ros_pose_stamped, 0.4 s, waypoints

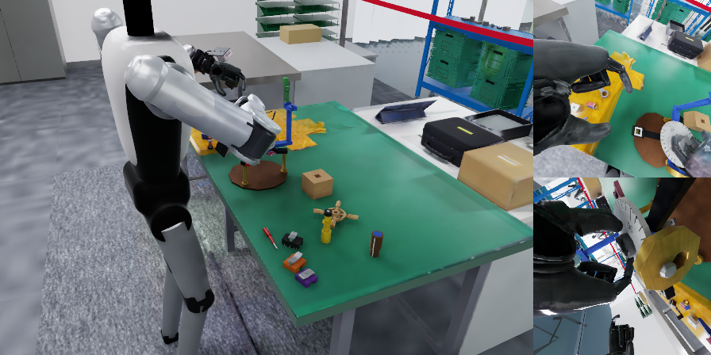R 391 28 139, 65 -3 -76, 6 100 1, 43, tips 77 129 72, 41 140 146, 26 99 68, 2 107 72, -20 113 68. L 397 244 247, 0 -72 -69, -97 17 -18, 62, tips 59 -113 105, 3 -148 153, -8 -97 68, -29 -99 69, -49 -97 67. Camera -161 -1176 768, 38 77 -51, 90 -44 0
right_pose: {position: {x: 0.3909, y: 0.0283, z: 0.1394}, orientation: {x: 0.028, y: 0.937, z: -0.006, w: 0.348}}
right_gripper: {position: 0.0430}
right_thumb: {thumb_x: 0.0768, thumb_y: 0.1285, thumb_z: 0.0716}
right_index: {index_x: 0.0410, index_y: 0.1396, index_z: 0.1457}
right_middle: {middle_x: 0.0259, middle_y: 0.0995, middle_z: 0.0684}
right_ring: {ring_x: 0.0016, ring_y: 0.1068, ring_z: 0.0715}
right_little: {little_x: -0.0205, little_y: 0.1131, little_z: 0.0677}
left_pose: {position: {x: 0.3973, y: 0.2441, z: 0.2468}, orientation: {x: 0.565, y: -0.725, z: 0.310, w: 0.243}}
left_gripper: {position: 0.0617}
left_thumb: {thumb_x: 0.0590, thumb_y: -0.1133, thumb_z: 0.1053}
left_index: {index_x: 0.0034, index_y: -0.1483, index_z: 0.1528}
left_middle: {middle_x: -0.0084, middle_y: -0.0966, middle_z: 0.0677}
left_ring: {ring_x: -0.0294, ring_y: -0.0993, ring_z: 0.0693}
left_little: {little_x: -0.0492, little_y: -0.0974, little_z: 0.0673}

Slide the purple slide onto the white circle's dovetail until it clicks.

right_pose: {position: {x: 0.3884, y: 0.0290, z: 0.1589}, orientation: {x: 0.028, y: 0.937, z: -0.005, w: 0.349}}
right_gripper: {position: 0.0475}
right_thumb: {thumb_x: 0.0766, thumb_y: 0.1286, thumb_z: 0.0714}
right_index: {index_x: 0.0411, index_y: 0.1402, index_z: 0.1459}
right_middle: {middle_x: 0.0259, middle_y: 0.0994, middle_z: 0.0685}
right_ring: {ring_x: 0.0016, ring_y: 0.1069, ring_z: 0.0714}
left_pose: {position: {x: 0.3916, y: 0.2323, z: 0.2154}, orientation: {x: 0.578, y: -0.689, z: 0.339, w: 0.277}}
left_gripper: {position: 0.0648}
left_thumb: {thumb_x: 0.0587, thumb_y: -0.1140, thumb_z: 0.1047}
left_index: {index_x: 0.0035, index_y: -0.1480, index_z: 0.1527}
